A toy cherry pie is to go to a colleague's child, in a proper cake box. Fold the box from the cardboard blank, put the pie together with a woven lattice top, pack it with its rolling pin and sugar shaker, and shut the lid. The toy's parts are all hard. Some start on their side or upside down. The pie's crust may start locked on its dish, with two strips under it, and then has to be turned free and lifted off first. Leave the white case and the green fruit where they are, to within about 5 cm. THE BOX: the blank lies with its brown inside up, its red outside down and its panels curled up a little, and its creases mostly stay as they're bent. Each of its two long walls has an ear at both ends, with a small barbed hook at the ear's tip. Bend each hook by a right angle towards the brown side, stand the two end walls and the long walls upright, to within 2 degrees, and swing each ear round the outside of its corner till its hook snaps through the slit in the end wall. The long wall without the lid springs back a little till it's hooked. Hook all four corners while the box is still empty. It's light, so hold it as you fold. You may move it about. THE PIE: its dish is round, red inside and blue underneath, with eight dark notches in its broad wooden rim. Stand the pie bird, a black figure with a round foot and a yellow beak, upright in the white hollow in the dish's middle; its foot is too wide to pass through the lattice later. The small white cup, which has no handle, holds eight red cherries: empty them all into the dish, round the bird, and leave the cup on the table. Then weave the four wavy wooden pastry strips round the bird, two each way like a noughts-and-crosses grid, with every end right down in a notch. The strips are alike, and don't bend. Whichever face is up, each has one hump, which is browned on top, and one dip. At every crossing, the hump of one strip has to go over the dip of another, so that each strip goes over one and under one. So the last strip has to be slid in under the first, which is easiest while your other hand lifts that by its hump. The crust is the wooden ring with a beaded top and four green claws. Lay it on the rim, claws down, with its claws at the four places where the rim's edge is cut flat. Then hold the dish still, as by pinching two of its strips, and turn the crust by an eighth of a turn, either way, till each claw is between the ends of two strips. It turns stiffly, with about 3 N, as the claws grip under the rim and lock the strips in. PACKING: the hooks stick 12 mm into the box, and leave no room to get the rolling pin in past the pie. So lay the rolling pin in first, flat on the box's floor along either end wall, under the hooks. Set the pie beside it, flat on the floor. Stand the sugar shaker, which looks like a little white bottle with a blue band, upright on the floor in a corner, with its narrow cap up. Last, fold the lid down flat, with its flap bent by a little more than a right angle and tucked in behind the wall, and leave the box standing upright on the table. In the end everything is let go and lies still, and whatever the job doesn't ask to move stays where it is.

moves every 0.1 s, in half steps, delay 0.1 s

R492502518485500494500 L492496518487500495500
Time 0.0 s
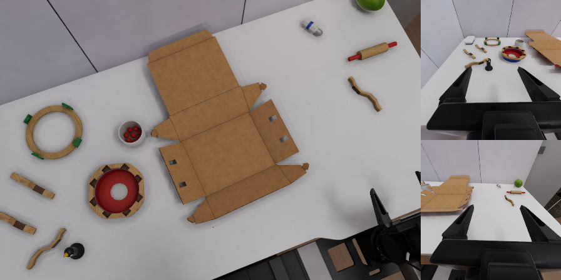C577 R594680273465504594594498535097 L439686213464513592593501536097

R485502537472500488500 L485490537474500489500
R475512559449500481500 L476496562452500480500
R469520574434500477500 L474502578438500472500
R463528578426500475500 L479506587429498468500
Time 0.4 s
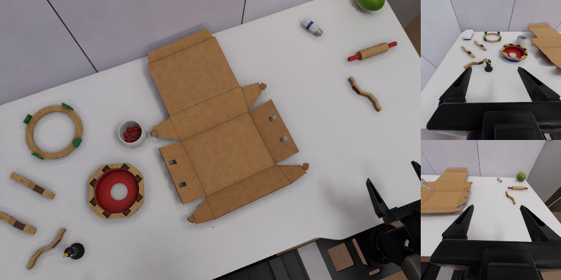C577 R591679280466521592594498535097 L437684219466528590593500536097

R454532578418498472500 L479508591424494464500
R439544557424502494475 L526522587441490449477
R432552539433510520475 L567532582460480440477
R423560507445512533460 L613542571477482447466
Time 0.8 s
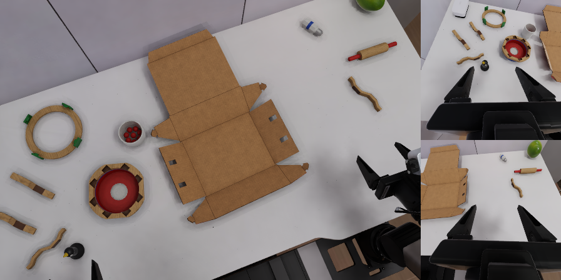C577 R584682290468553579594510531080 L436683231471560575588486546081

R429560483459514537471 L635546556486484455477
R430552471467514538460 L645546548495482459466
R433550468467514538469 L645542543499482465476
R435548469466514535480 L636544537502486475472
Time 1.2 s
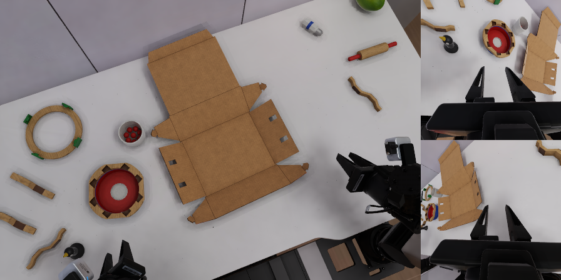C577 R571691287459562567588547511028 L457689240481570568567458562037

R439548470467516532494 L626542535507484479482
R453540478476510520500 L621542533511486479491
R468532482483504510500 L616542533514486478500
R486518492490502504500 L586534523511492483500
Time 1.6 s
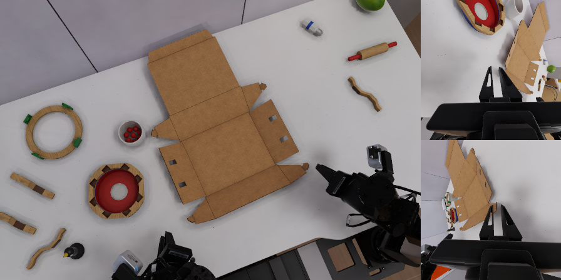C577 R560697283451563560575566492015 L480695247485568571546441566014

R495510496 L560526517508496490500
R499506497 L529514508506498496500
R499504497 L514506504
hold
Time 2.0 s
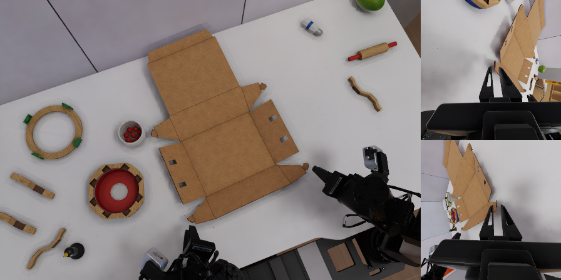C577 R559699282450564559574567489015 L490699250487566574540435565014

hold
hold
hold
hold
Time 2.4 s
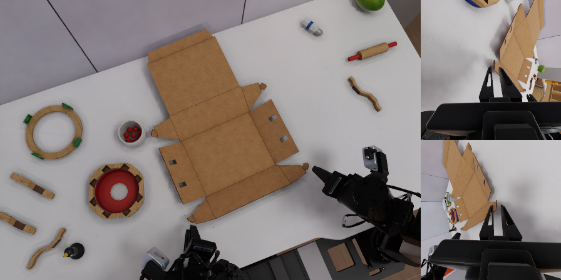C577 R559699282451564558574566489015 L490699250487565575540434564014

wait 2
R494510504502498496500 L496510509497502503500
R487518510503496493500 L495518517496502505500
R483526515500496494500 L492526525
R484530517 L492528525
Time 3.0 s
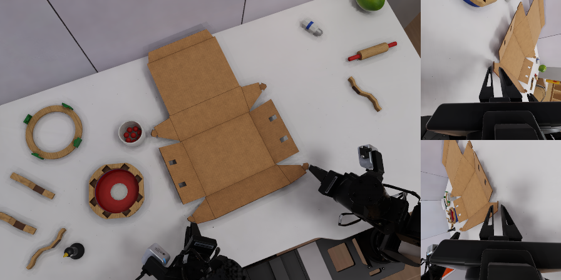C577 R557700283450564558575566491015 L490700252488565575541435564014

R492526514 L492524518
R496522509 L493518512
R500512506499500497485 L495510507497500501486
R501506503499500497485 L497504503498500499486
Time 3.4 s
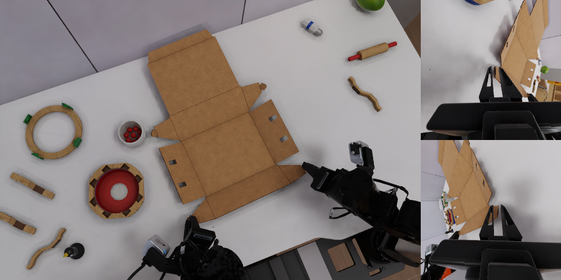C577 R555704285451565558576565491010 L490704255487566574542436564009

hold
hold
hold
hold
R499498502506492490499 L499500502495508511498
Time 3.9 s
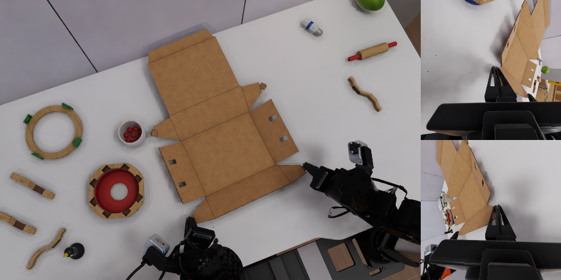C577 R555704285451566557576565491002 L489704255487566574542436564002

R497496501511486479499 L501498503489516521498
R495494502516478468499 L503498503483522534498
R495496502519472460498 L505498504480526542498
R494496500520472458499 L505498504480530544498
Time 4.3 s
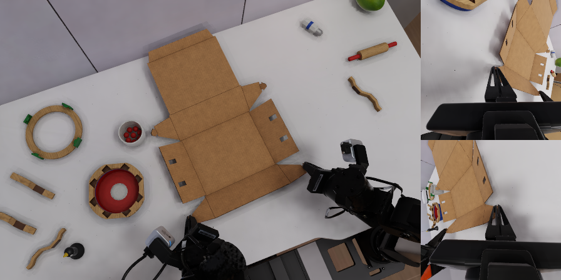C577 R555704286456569557587550506002 L490703256485569570560450562002

R494496500520472458498 L507498505480530544498
R494498500520470458498 L507498505481530544498
R494498500520470456498 L507500503481530546498
R493500497520472458498 L508502501479530545498
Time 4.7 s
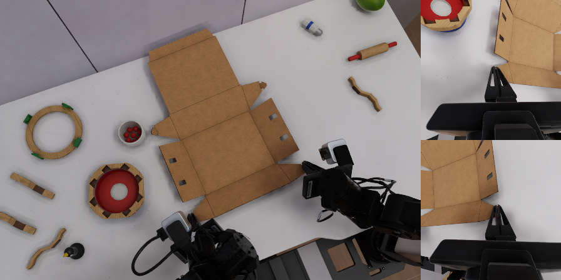C577 R554703286465572560593519531002 L491703257477573565584481551002

R493502497519472460498 L508502501479530545498
R494502498512480470498 L508504501484522532498
R494502498508486480498 L506504500489514521498
R496502498505494489498 L506502500496506509498
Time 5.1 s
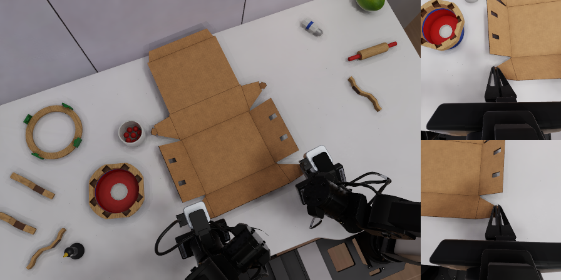C577 R553703285473573563588492547002 L491703257469574560593509536002

L506500500
L504500500
L504498500
L504498500
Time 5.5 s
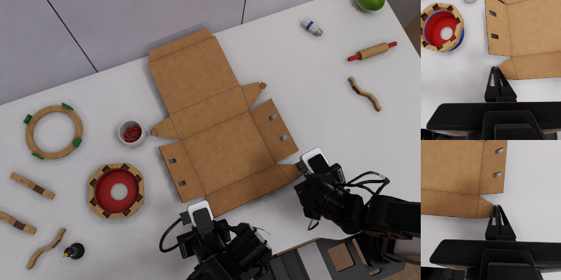C577 R553704285475573563587488548002 L491703257468574559593513535002

L504498500
L504498502
hold
hold
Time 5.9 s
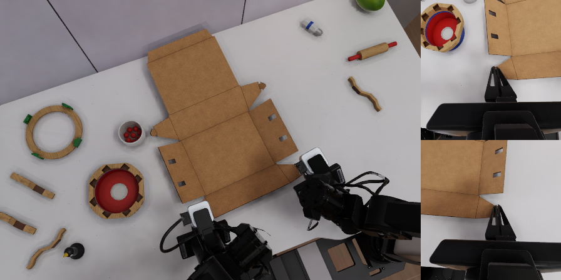C577 R553704285475573563587488548002 L491703257467574559593514534002

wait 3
R500498500500500500514 L502498501500500500514
R500498500499500502509 L502498501500500500509
R499498497499498502506 L501500498500500500505
R504496495 L496500494
R510484480 L505486478
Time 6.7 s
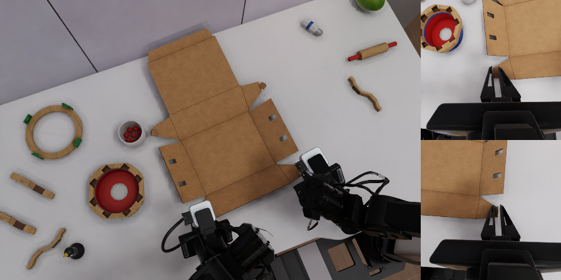C577 R553703285475573563587489548012 L492703257468574560593512534011

R518472462 L514474462
R515470465 L517474466
R508476475 L513478475
R504474502484500502500 L499486491498496488500
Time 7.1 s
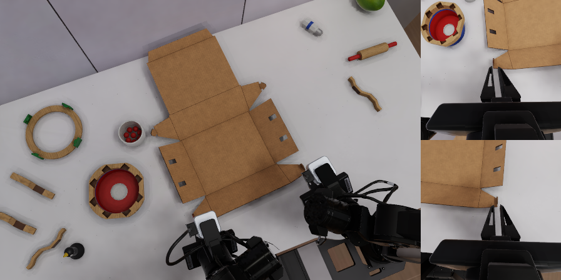C577 R555700279475573563587488548012 L495700251468574559593513534011

R499468523466502499500 L490490502495490476500
R493462553451506508500 L478486512493486460500
R489468567442504515500 L472482516495482450500
R493484573442506524505 L468478519501484446500
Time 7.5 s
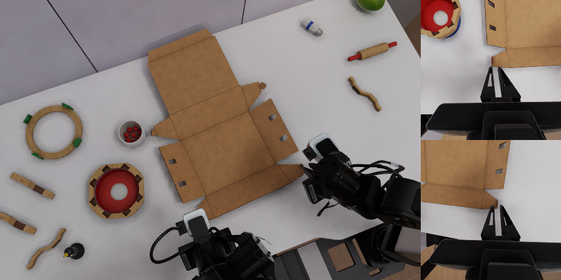C577 R554694283470587539586506551012 L495699252480582554592496539011

R492496570442508530505 L467478521505486448500
R495510565448508541505 L464484519509488447500
R494514567456510549500 L464490519513490447500
R496536568467512553500 L462502519519494449505
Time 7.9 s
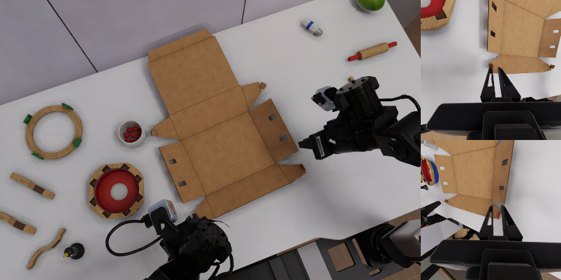C577 R550691295446584507578547541017 L491697256508583556581462544011

R494552571475512559500 L462510519523496451505
R501560548482508542500 L461522516527498457505
R505556530487506525500 L459530515528500464500
R500532511493502512500 L466532508518500477500
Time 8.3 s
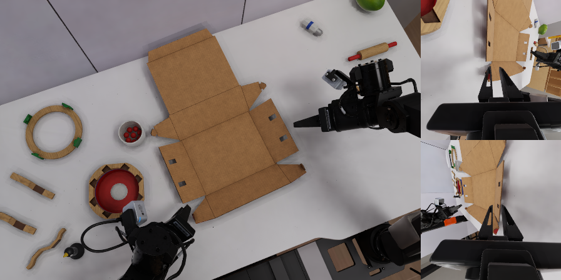C577 R549698307420560501558576528018 L487697261536562570562429532017

R503514503 L473534502509500489500
R503504499 L487524501
L490518498
L495512496
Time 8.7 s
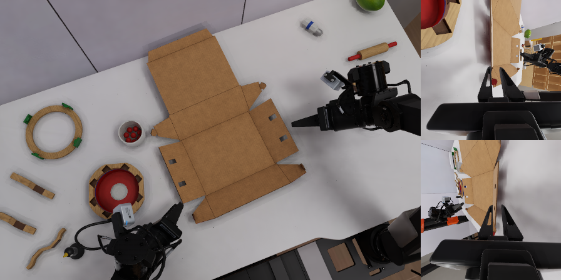C577 R549701308418558500556579527018 L484700262541553574556421525017

L495508496
L497506497
L497504497
L499504497
L498502499
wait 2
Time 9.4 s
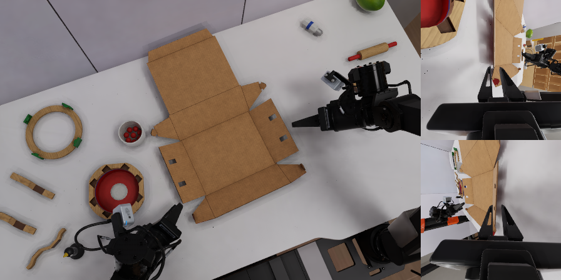C577 R549701308418558500556579526018 L484701262541553574556421526017

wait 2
R488504497 L504504510
R476510496501500498500 L509508521
R466518494 L514518530
R461522495 L518524534
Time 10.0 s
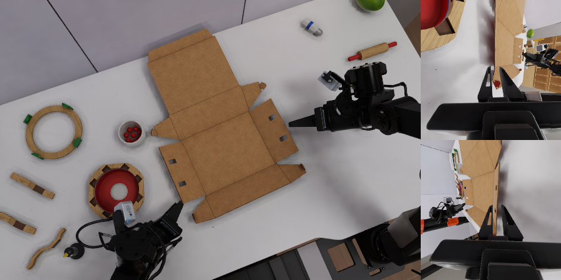C577 R546702308418558501556579526018 L484702264541554574556421526017

R464526493 L519530532
R467528495 L520530530
R477522497 L514524523
R484518498 L511516515
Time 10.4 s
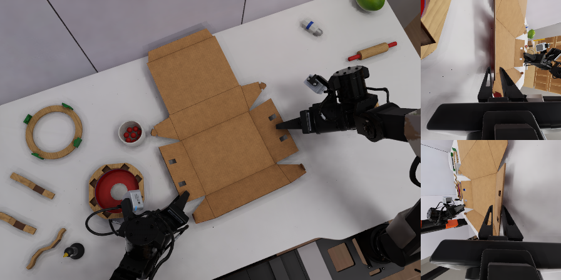C577 R540705308418557501556579527018 L487706269541554574556421526017

R493510497499500497482 L506510507498498499483
R497506497499500497482 L505502504500498500483
R499502497498500499494 L503500503500500500494
R500506500 L498504499
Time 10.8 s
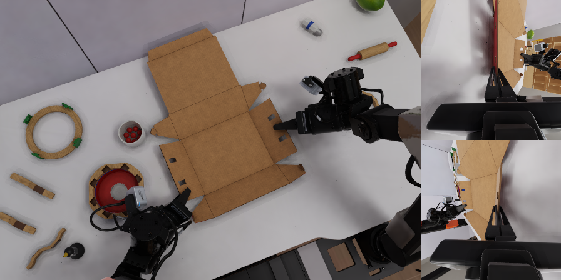C577 R538706308418557501555579527003 L488706271542552574555421525002

R500506500 L498506499
R500506500 L501504498
R496500498505500489498 L503500499495500511498
R494492498510498480498 L503494499492500520498
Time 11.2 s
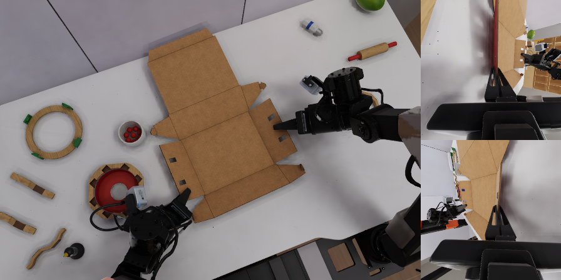C577 R538706308419558501556578527003 L488706271541554574556421526002

R491488496516500468498 L507490503485500531498
R490486494519500460498 L510486506482500538498
R490486494520502458498 L513486510480502542498
R490486494519502460498 L515490511480504542498
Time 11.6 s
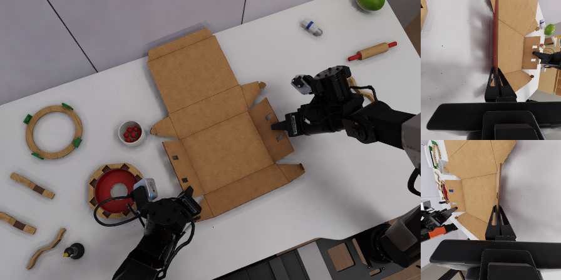C577 R536704307434575508572560533002 L490705272527569567572439533002

R490490494519504460498 L516492513481504540498
R490494494517504459498 L517494516483506541498
R492494494517504459498 L519496517483506541498
R489496495514504460498 L517500516483504541498
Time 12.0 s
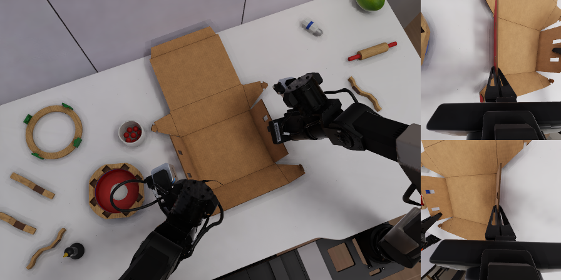C577 R535703306458588521587532538002 L492703275507582557587467537002

R489498495514504460498 L517504516483504541498
R488500497514504462498 L515506515483504541498
R491504496509502473498 L514508512488504530498
R493506497505502483498 L511510511492502520498
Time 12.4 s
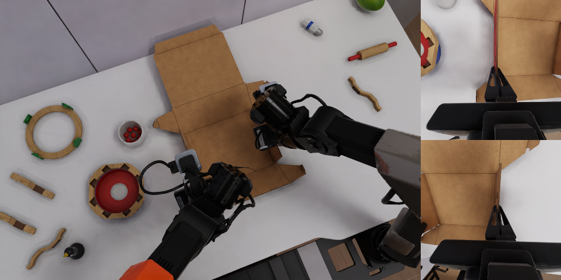C577 R533702305483593532593504537002 L494702277486586549593494537002

R496504498501502492498 L506508507496502509498
L503504503
L503500503
L503500503
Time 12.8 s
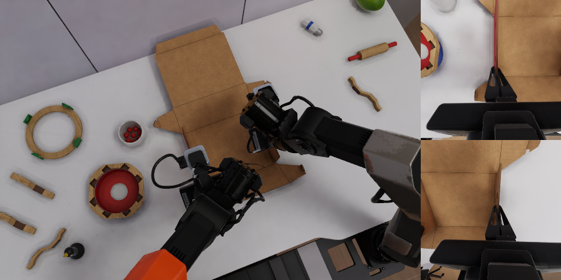C577 R533702305489593534593498537002 L495703278481587546593502536002

hold
R498500499497500501514 L501500503500500500514
R498500499498500499508 L501498503500500500508
R498498499 L502496501
R497492501 L500492500
R500458500 L500458500
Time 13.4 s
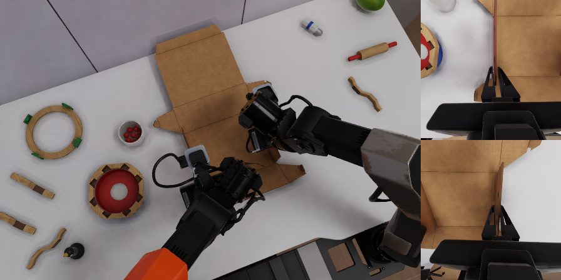C577 R532703305490594533593497536010 L495703278480587546593502536010

R500426500501500503500 L499424502
R497432503 L502430505504498495500
R497452503 L503452503506498496500
R506472490506514507500 L500478489512486492500
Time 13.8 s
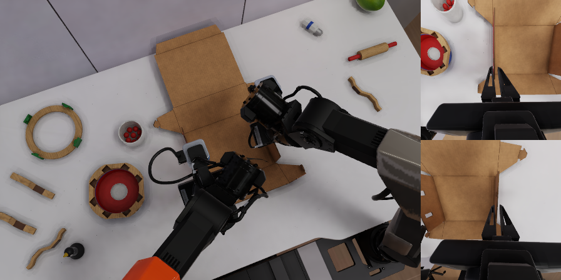C577 R533693305489594533593498536010 L495693278480587546593502536009

R514482478511528511500 L502488479520474484500
R523476460516538518500 L503490462528464475500
R529468451521548526500 L501484455537456468500
R533468447522550535500 L500486448540456462500
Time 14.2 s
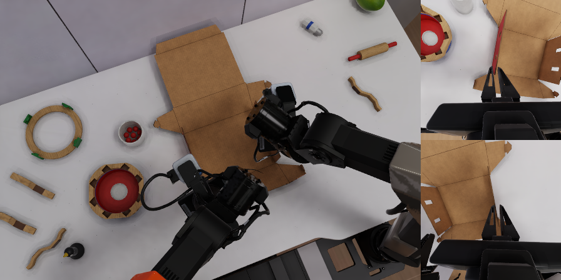C577 R536691301492590543599504511010 L495693274479582554582485555009

R533470447522548540500 L501490446539458458500
R534482449522546542500 L501498446538460455500
R531492448520542545500 L502504449536462455500
R532510450517538546500 L501516451535464452505
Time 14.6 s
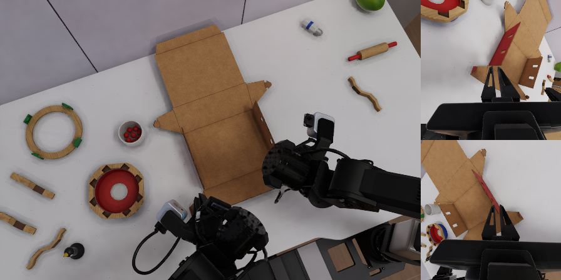C577 R542688291488579560592532476010 L495694265481571568551448569009

R531520452517534548500 L501524451534464449505
R531532452515532552506 L501532451532468450500
R531538452512528555506 L502534453529472451500
R530544454509524556500 L500528463519482465500
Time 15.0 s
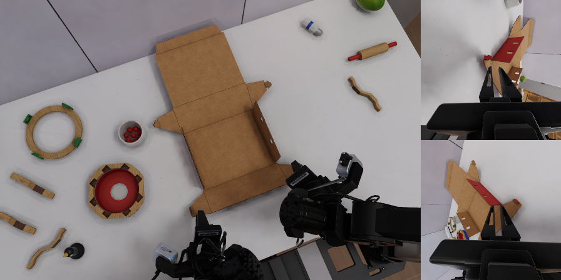C577 R547693283480566573564565459013 L495699257484559579508421560014

R529544458508522553500 L500520474511490479500
R519534469504512536500 L500508489506494490500
R513524479502504522500 L502504494
R506510490502502512500
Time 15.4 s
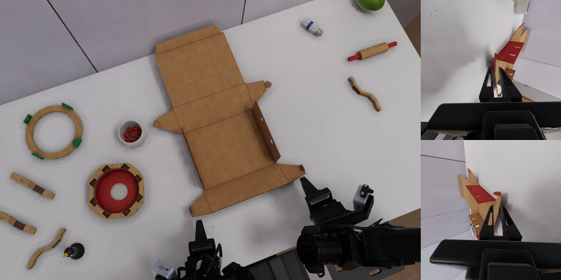C577 R552700276471554579532583455015 L494702253486554583492416554014

R502504494
hold
hold
hold
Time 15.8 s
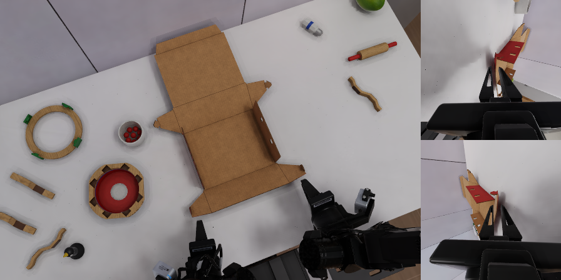C577 R552701275469553579529584455015 L495702252486554583492416554014

hold
R496508509 L499504513
R492518518503500503500 L497508527503502499500
R493524527 L492518534
R494528530 L487526531
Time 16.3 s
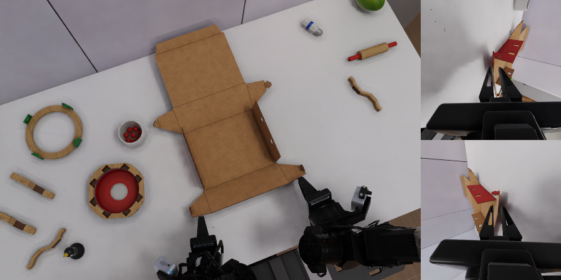C577 R551702277467551580527586456015 L495702256488553584491415552014

R496522524 L490522524
R499516517 L490518518
R501510509500502496485 L494512508499498502486
R501504503499502497485 L497508503499498502486
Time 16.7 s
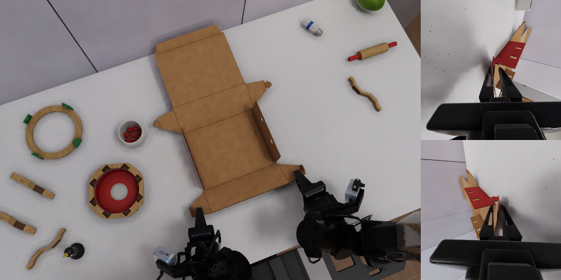C577 R550705281468551580527586456010 L494705260487553584491415552009

L497504501
hold
hold
hold
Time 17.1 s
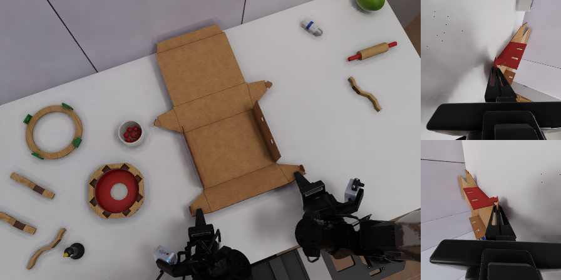C577 R550706281469551580528585456002 L494705260487553584491415552002

R500494500494494489498 L500494500486506503498
R499488497485488479498 L503488499474512506498
R500482496475480468498 L503480497460518507498
R500478494471476462498 L506474496453524509498
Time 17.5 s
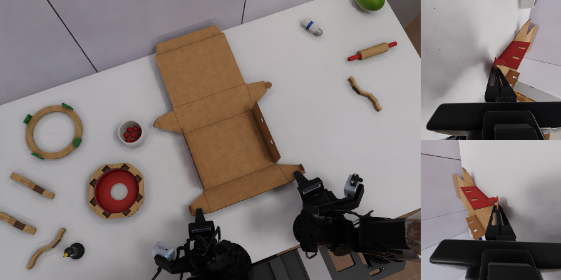C577 R549704281471559575539579453002 L494704260488562578497422562002

R499480491467472460498 L506478496448528506498
R499482493467472460498 L505480498448528504498
R497486497467470465498 L504486502451530503498
R496490500466470466498 L504488506454530502498
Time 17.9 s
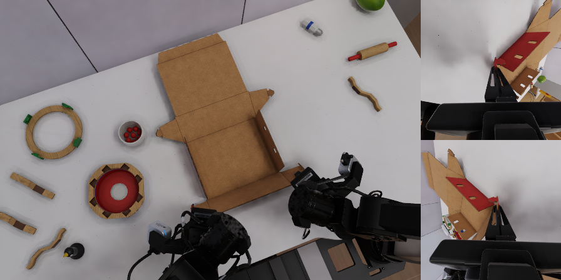C577 R549701279478581554569552449002 L495701258498585552517449584002

R493494501465468470498 L502492510452530500498
R493496501463466469498 L502496510453530498498
R493502501462468471498 L504502510454532496498
R493506501461466473498 L504506510455534494498
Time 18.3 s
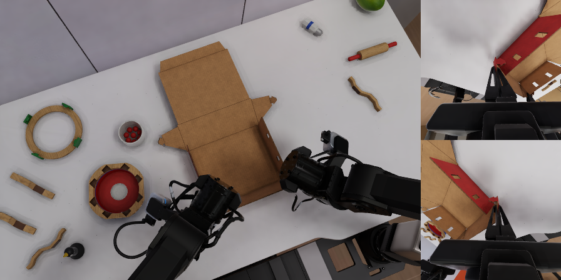C577 R548699279487595528589524461002 L497698258507598521539478589002

R494512500463466476498 L504512512458534491498
R494516500462466477498 L504516510459532489498
R494514498468476484498 L504518510467522491498
R497514501477486488498 L502518510478514495498
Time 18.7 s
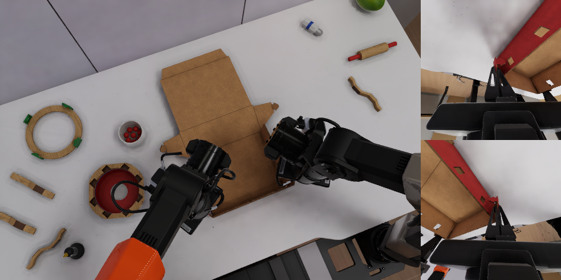C577 R547699278497600502598503482002 L498699259515598490560499580002

R498510499488492493498 L502514505487508499498
R501508498495498496498 L501510503
R503506499 L501506503
R501506498 L502504501
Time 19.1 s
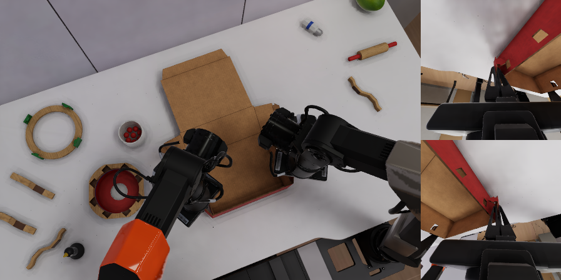C577 R547700279501600495599499486002 L498700259516597483564503577002

R501504498 L502504501
R501506498 L502504501
R501504498 L500504500
R501504498
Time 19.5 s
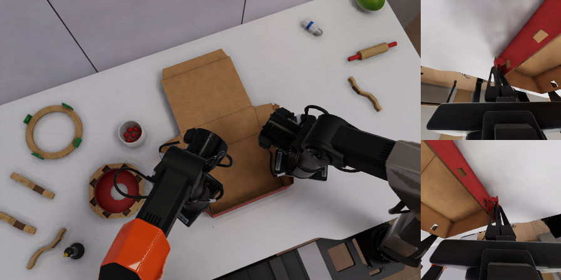C577 R547700279501600495599498486002 L498700259516597482564504577002

R501504498
R501504498
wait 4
R505502498500500500514
R507500499500500500508
R504494502
R495486507
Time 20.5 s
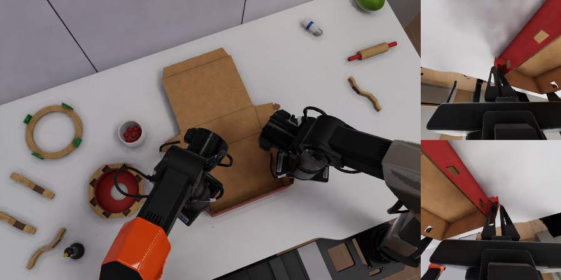C577 R548702278504600494599496486010 L497700260515597482564504577002

R493482506
R493480506502500505500
R495474507504500506500
R495468507504500506500
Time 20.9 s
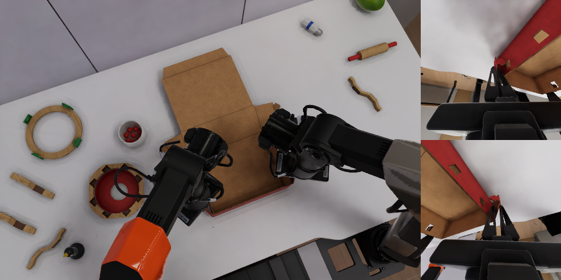C577 R548701278504600493599495487010 L498700260516597482564504577002

R497462507504502506500
R497460507
R495460507
R496460505
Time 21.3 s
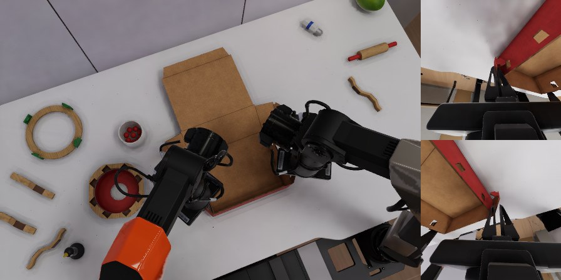C577 R548696278504600493599495487010 L498700260516597483564503577002

R495472502507488505514
R491482501510476506514
R488486497516462509535
R486486496519454512528
